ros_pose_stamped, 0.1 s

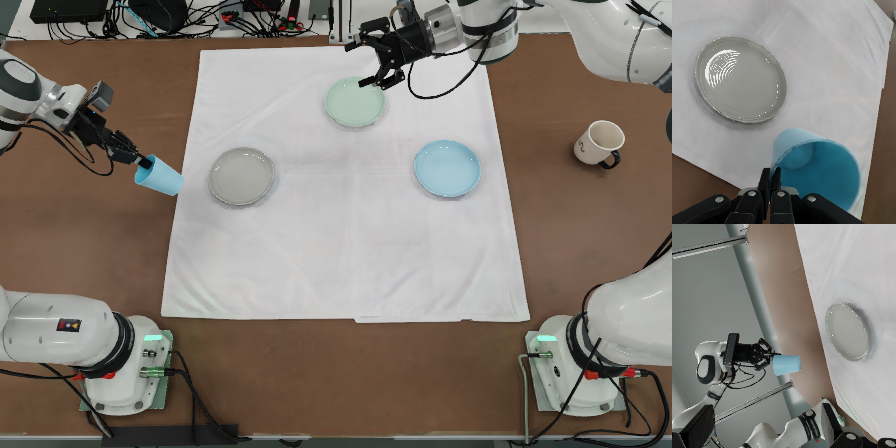R 563 -11 324, -17 93 -31, -27 -35 -90, 89. L 404 482 194, -21 -62 -76, -78 -37 51, 6. Camera -93 11 1018, 38 2 -93, 0 -100 -2
right_pose: {position: {x: 0.5634, y: -0.0113, z: 0.3241}, orientation: {x: -0.808, y: 0.061, z: 0.151, w: 0.567}}
right_gripper: {position: 0.0888}
left_pose: {position: {x: 0.4042, y: 0.4822, z: 0.1940}, orientation: {x: 0.825, y: -0.447, z: 0.058, w: 0.342}}
left_gripper: {position: 0.0056}

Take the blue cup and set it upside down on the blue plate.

right_pose: {position: {x: 0.5747, y: -0.0214, z: 0.3467}, orientation: {x: -0.775, y: 0.039, z: 0.180, w: 0.605}}
right_gripper: {position: 0.0887}
left_pose: {position: {x: 0.4490, y: 0.3995, z: 0.2092}, orientation: {x: 0.793, y: -0.371, z: 0.105, w: 0.472}}
left_gripper: {position: 0.0000}
